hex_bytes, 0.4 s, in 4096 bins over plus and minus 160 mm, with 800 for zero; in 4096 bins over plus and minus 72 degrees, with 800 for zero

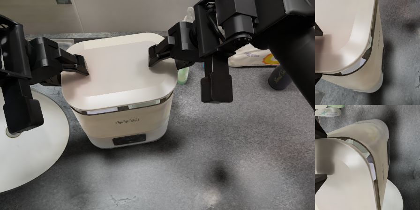R 37 525 327, -46 88 13, -88 -44 -16, 58. L -156 525 291, 40 88 26, -88 44 -18, 57. Camera 854, 4 92 39, 100 -4 0

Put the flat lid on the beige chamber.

82C7DC8368008008007BC8238258288008008007D0
